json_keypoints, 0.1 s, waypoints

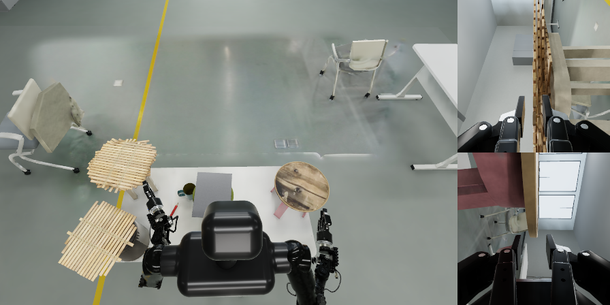R 252 -527 250, 97 -24 -5, 5 -2 100, 31. L 416 431 279, 88 48 0, 0 0 -100, 22. Camera -95 5 1431, 52 -3 -85, -2 -100 2
{"right": {"points": [135.3, -498.2, 256.4, 250.4, -526.6, 224.8, 252.8, -527.4, 276.1]}, "left": {"points": [311.1, 372.7, 278.9, 416.3, 430.5, 258.6, 416.1, 430.5, 300.3]}}

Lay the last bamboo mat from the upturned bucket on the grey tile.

{"right": {"points": [134.3, -497.2, 254.8, 249.6, -525.7, 223.7, 251.7, -526.3, 275.9]}, "left": {"points": [307.6, 364.7, 278.9, 412.9, 422.5, 258.4, 412.7, 422.3, 300.7]}}
